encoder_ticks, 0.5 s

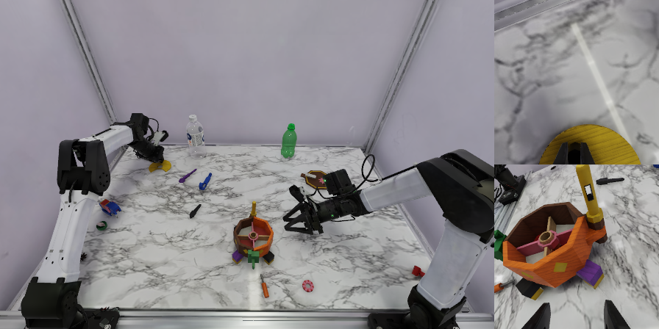R joints 24 102 42 6 -58 -29, 260 -129 70, -6 90 -43, 94 -9 -32, 39. L joints 0 152 134 -44 11 19, 618 367 23, 46 -19 -87, -38 -93 0, 12. Camera -174 1 659, 77 -1 -64, 0 -100 1
2318,3214,2530,2113,1385,1718,39,2045,3779,3572,1544,2177,2268,12

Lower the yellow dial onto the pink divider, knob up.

2318,3214,2530,2113,1385,1718,39,2047,3728,3614,1464,2180,2274,0
